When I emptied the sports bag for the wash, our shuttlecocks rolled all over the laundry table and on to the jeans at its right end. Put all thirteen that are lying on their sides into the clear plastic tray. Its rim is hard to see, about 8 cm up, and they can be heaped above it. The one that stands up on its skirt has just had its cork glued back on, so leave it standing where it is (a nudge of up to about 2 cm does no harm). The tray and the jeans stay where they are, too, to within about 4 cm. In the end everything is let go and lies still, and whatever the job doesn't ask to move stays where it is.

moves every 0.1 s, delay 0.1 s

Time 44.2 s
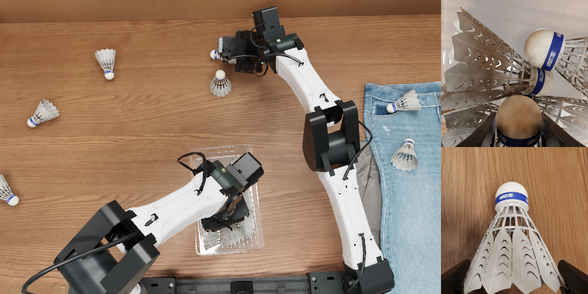C570 R507730398449575542505454589060 L502726282507599488593498536030

R502491498 L500500501500500500518
R504481497 L501500501500500500518
R503459496502501501500 L500490502500500500510
R502435497505503503500 L499480504
R500416486501507502500 L499457509
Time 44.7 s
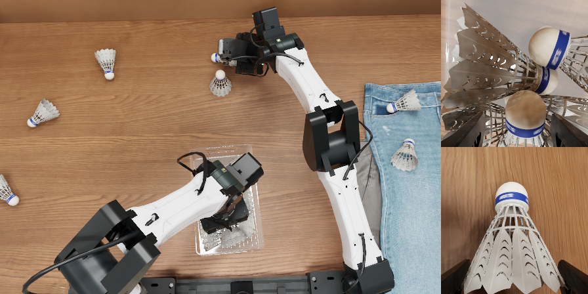C570 R508730396450577539504457590060 L501725281505599486593500536047

R498403476498511502500 L500437516504499496500
R495413460492514499500 L484436530507492496520
R489429446488515496500 L468445539508486498520
R487449435483516493500 L446469546507477503529
R489463432482518491500 L436485550507472506520
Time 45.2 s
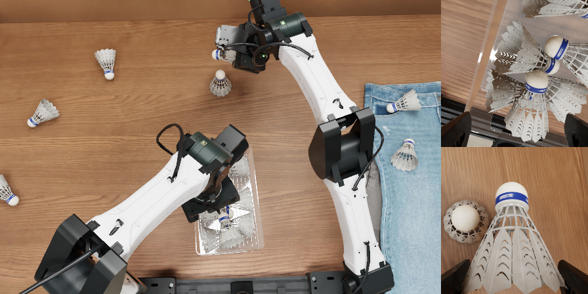C570 R508706380459586531513472595060 L492707287504599484588504547072

R492469433484520491500 L429494551508469509510
R495470434487522491500 L427496550508468510500
R497471431488522490500 L425500550507467511500
R497473429489523490500 L423502551506466512500
R496476428490523490500 L423502552507465512500
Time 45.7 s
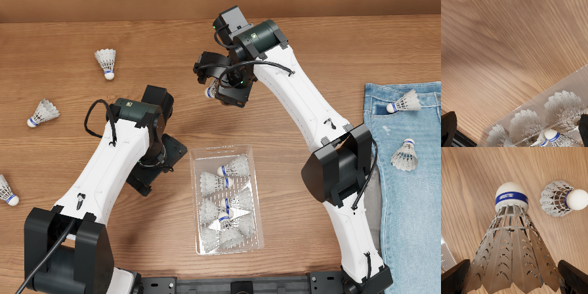C570 R503700350480597512529495596060 L463707305501599489557508581087

R497478427491524489500 L422502552508465512500
R498483429492524489500 L422501550508464512500
R498488432493524489500 L421501549507463512500
R501507446494522489500 L420501549508462512500
R503524459495521490500 L420502549509462512500
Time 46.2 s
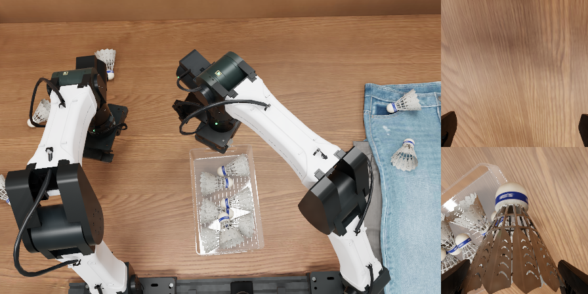C570 R499697320498600498549503587060 L433710325494600494512507599087

R506540476498516493500 L420502548509461512500
R506547489500512496500 L420501547510461511500
R508537494501507497500 L421501544510462510500
R507528495501504498500 L424501540509462509500
R505519496502503499500 L438500532507469508500
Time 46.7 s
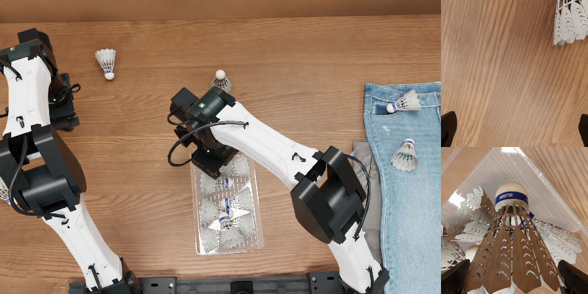C570 R499715312505600493561503579060 L401713346485599501464494593087

R505516495 L452500524507475507500
R506509495 L472497513505484506500
R505504495 L484495506503490505500
R504501496 L491494501501494504500
R504500496 L492496500500496504500
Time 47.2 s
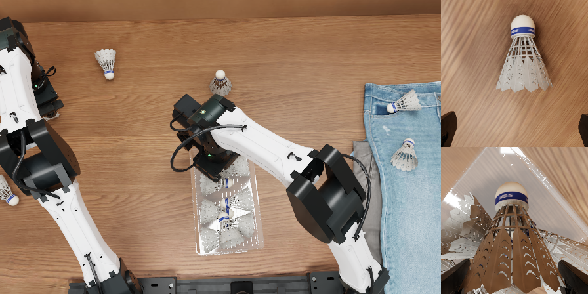C570 R499720312505600493563502578060 L388715354481598503444487582087

R504501496 L492498500500497503500
R504501496 L493498500500497503500
R503498497 L494498500500498502500
R501495499 L495498499
R499494500 L496499499
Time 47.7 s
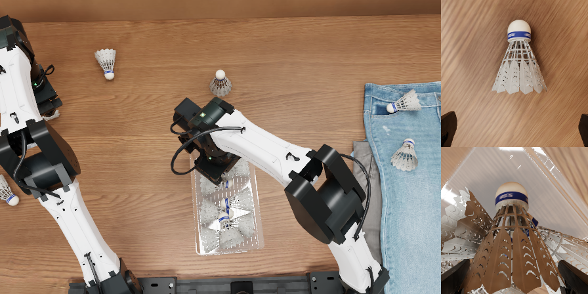C570 R501722311507599493563501578060 L387714354479598502442485580087

R499494501 L498500499
R499495501
R500497500
hold
hold
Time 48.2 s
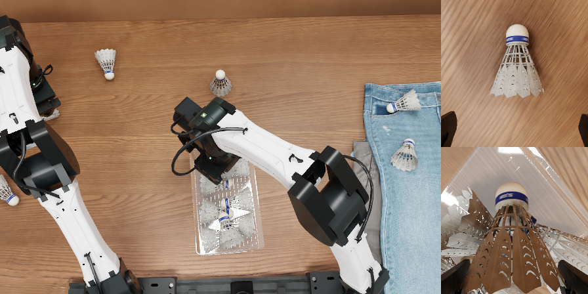C570 R500720311506600494563501577060 L386714354478598502441485580087

hold
hold
R500500500500500500515 L500505502500500501500
R500500500500500500515 L499510503
R499491501500500500509 L498519504499498502500
R498483502 L498528504498498502500
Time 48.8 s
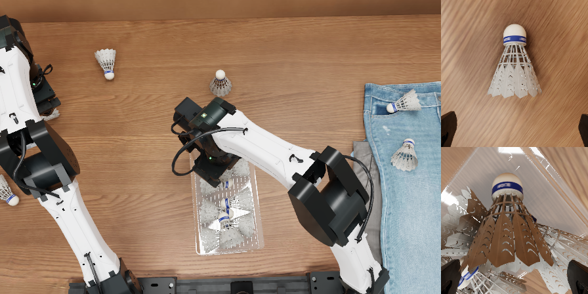C570 R500720311506600494563501577074 L386714354477597503441484579087

R500467504 L499536502497498502500
R501453508 L499539500497498502500
R523455510504506502506 L500535498496498501500
R544462511506511503506 L501530497496499500500
R568476510506520500510 L501525497
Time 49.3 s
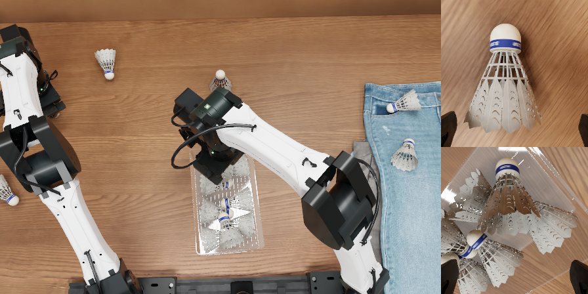C570 R504708310506600494565500576079 L383725357474597502439482577087

R580489509506527498507 L502521497
R581500508506530497500 L503518496
R582504507505531497500 L503517496
R582505506506532498500 L503514496498501499495
R581506506506531498500 L504511496498501499495
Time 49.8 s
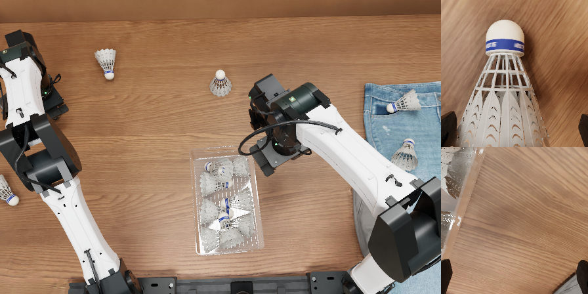C570 R537703314505600502588495547087 L383730357474596502439482577086

R581506505506531499500 L505509496497501499494
R580506504505530499500 L504507496498501499494
R581507503505530500500 L504507497498501500494
R580507503505529501500 L504506497498501500494
R579507502505529501500 L503504498498501500494
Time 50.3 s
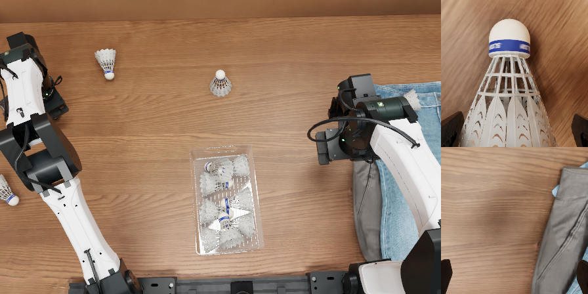C570 R571705317507599510600493502087 L383732357474597501439483577076

R578507502505527502500 L501502498499500500494
R573507501505525504500 L501502499499500500494
R569508501504523505500 L501502499499500500494
R551510501502517506500 L500501499500500500494
R537510505502512506500 L500501499500500500494
